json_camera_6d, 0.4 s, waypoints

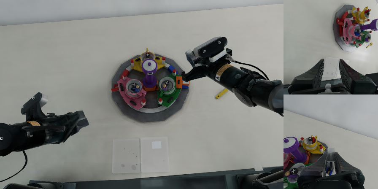R 160 -120 645, -42 -49 76, 85 -50 16, 16. L -174 85 566, 44 0 90, 79 -48 -38, 37. Camera 695, -4 -43 -90
{"right": {"position": [0.160, -0.120, 0.645], "rotation": [-0.302, -0.718, -0.627, 0.855, -0.495, 0.155], "gripper": 0.016}, "left": {"position": [-0.174, 0.085, 0.566], "rotation": [-0.435, -0.877, 0.206, 0.788, -0.481, -0.385], "gripper": 0.037}}

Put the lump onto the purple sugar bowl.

{"right": {"position": [0.041, -0.059, 0.610], "rotation": [-0.523, -0.515, -0.679, 0.500, -0.830, 0.245], "gripper": 0.000}, "left": {"position": [-0.139, 0.086, 0.585], "rotation": [-0.596, -0.545, 0.590, 0.541, -0.815, -0.207], "gripper": 0.037}}
